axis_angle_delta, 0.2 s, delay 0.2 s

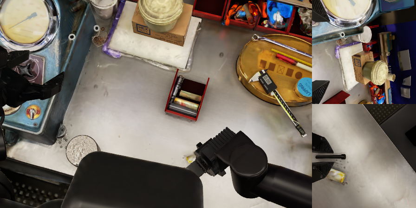R 269 -130 37, 1 0 -100, 59 81 1, 17. L 371 319 271, 77 -26 -58, -30 -95 4, 103. Camera 71 -36 1156, 29 8 -95, 27 -96 0

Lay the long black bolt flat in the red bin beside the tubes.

right position: -0.1 -0.1 -2.2; rotation: -0.68 0.69 0.25 0.2; gripper: 1.6
